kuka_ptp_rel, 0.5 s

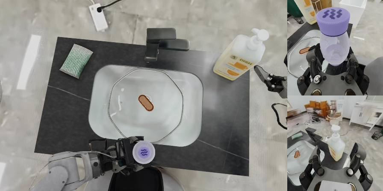R joints -85 -6 73 -103 -17 -13 -8, 511 -340 281, 85 49 -18, 50 -87 0, 102. L joints 115 -68 -70 -126 87 -42 -14, 215 -9 144, 32 -88 -34, -94 -35 0, 74. Camera 231 -4 900, 21 2 -98, 11 -99 0

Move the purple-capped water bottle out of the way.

R: GRIP(102.7)
L: PTP_REL {A1 -18.16, A2 -1.68, A3 14.87, A4 8.04, A5 -6.55, A6 -1.29, A7 -8.65}
L: GRIP(33.8)
